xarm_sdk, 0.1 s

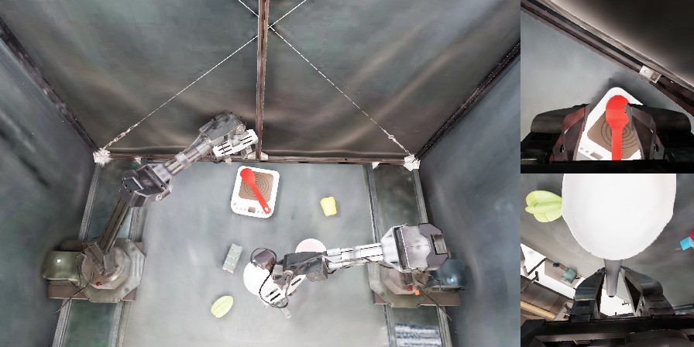R -94 -67 86, -30 9 -95, 55 -80 -25, 25. L 371 78 113, 2 1 -100, 49 -87 1, 43. Camera -208 12 1233, 43 -2 -90, 2 -100 2
right.set_servo_cartesian([-93.7, -66.8, 85.9, -165.0, 11.0, 37.5])
right.set_gripper_position(303)
left.set_servo_cartesian([371.3, 77.9, 113.4, 179.7, -1.3, 29.0])
left.set_gripper_position(534)

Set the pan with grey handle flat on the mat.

right.set_servo_cartesian([-140.8, -88.3, 69.7, -175.1, 5.9, 39.7])
right.set_gripper_position(0)
left.set_servo_cartesian([371.1, 78.1, 113.4, 179.8, -1.3, 29.0])
left.set_gripper_position(541)
